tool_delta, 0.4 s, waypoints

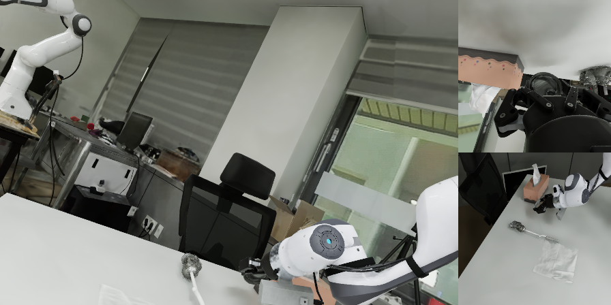R 198 224 873, -11 57 81, -95 18 -25, 83. Camera 314, -3 -7 100, 90 -44 0

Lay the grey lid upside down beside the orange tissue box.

R529490552501501526460
